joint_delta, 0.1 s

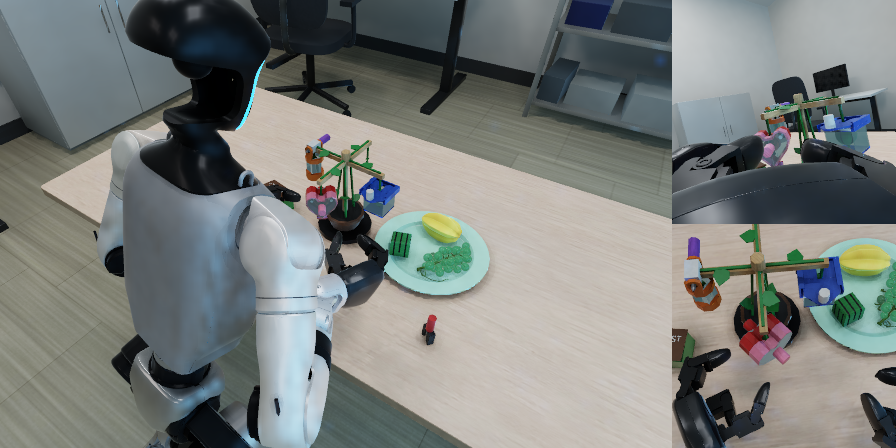R joints 18 -33 25 -45 32 3 -49, 193 -82 166, 63 74 24, 78 -59 -21, 28, tips -34 66 133, -35 101 126, -59 42 53. L joints 8 11 -29 -29 -6 14 60, 223 83 121, 77 -64 1, 64 77 0, 61, tips 29 48 119, 30 118 123, 54 44 49. Camera -220 -413 694, 55 48 -68, 66 -75 0

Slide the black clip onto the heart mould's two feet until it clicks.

R512426438518478464554507t500500500 L500500500500500500500505t500500500i500500500
